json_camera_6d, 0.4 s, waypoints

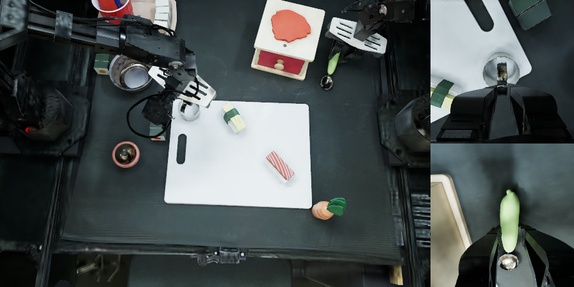R 329 -234 926, -19 22 96, 93 35 10, 20. L -67 -109 826, 0 27 96, -85 -51 14, 8. Camera 845, -1 -28 -96
{"right": {"position": [0.329, -0.234, 0.926], "rotation": [0.314, -0.910, 0.269, 0.931, 0.351, 0.102], "gripper": 0.020}, "left": {"position": [-0.067, -0.109, 0.826], "rotation": [-0.531, 0.817, -0.224, -0.847, -0.512, 0.143], "gripper": 0.008}}

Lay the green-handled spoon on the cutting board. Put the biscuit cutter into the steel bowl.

{"right": {"position": [0.330, -0.238, 0.917], "rotation": [0.322, -0.908, 0.268, 0.928, 0.358, 0.099], "gripper": 0.000}, "left": {"position": [-0.067, -0.112, 0.816], "rotation": [-0.531, 0.817, -0.223, -0.847, -0.511, 0.144], "gripper": 0.000}}
